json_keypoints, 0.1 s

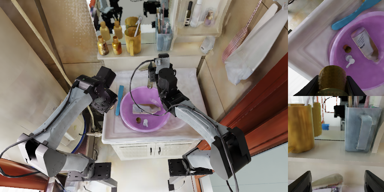R 406 -111 332, 100 8 -5, 8 -100 2, 61. L 253 125 212, 23 -7 -97, 73 -65 22, 30. Camera -134 -32 870, 55 -1 -83, -5 -100 -2
{"right": {"points": [286.5, -119.7, 338.7, 402.9, -70.4, 331.7, 409.0, -150.9, 333.1]}, "left": {"points": [225.2, 134.1, 328.5, 271.5, 109.2, 217.7, 235.3, 141.7, 206.5]}}

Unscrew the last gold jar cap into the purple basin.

{"right": {"points": [272.0, -160.1, 340.0, 387.4, -108.7, 331.3, 394.9, -189.5, 332.0]}, "left": {"points": [235.6, 100.9, 312.2, 270.2, 87.4, 197.6, 255.0, 99.7, 193.3]}}
